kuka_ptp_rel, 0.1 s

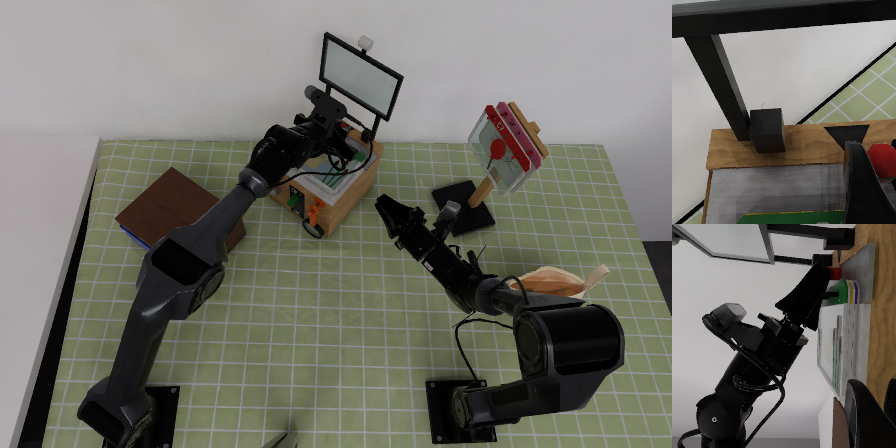R joints 5 97 -24 -35 -69 101, 362 -149 183, 79 61 -1, 0 -1 -100, 13. L joints -35 135 -128 -8 31 10, 536 -72 192, 68 -55 -49, -63 -78 0, 15. Camera -9 4 851, 44 -8 -90, -2 -100 7

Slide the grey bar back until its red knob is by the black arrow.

R: GRIP(14.5)
L: PTP_REL {A1 0.02, A2 -0.26, A3 0.70, A4 -0.29, A5 -0.73, A6 0.04}
L: GRIP(36.2)
